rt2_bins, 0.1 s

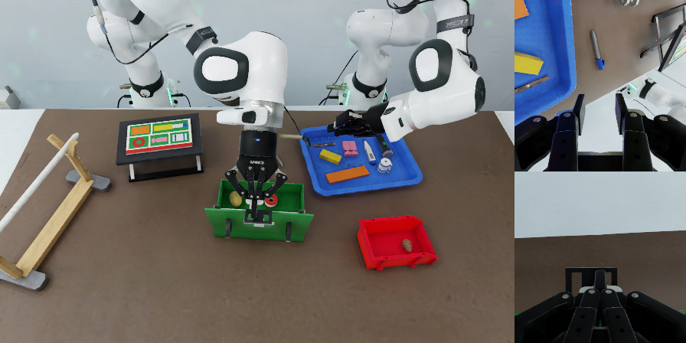R 685 -22 241, 75 -7 -66, -8 -100 1, 0. L 389 201 169, -34 -68 -65, 18 -72 67, 34. Camera 1034 -25 847, -60 1 -80, 1 100 1

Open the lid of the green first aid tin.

0 128 128 128 128 128 128 255 128 128 128 128 128 128 157
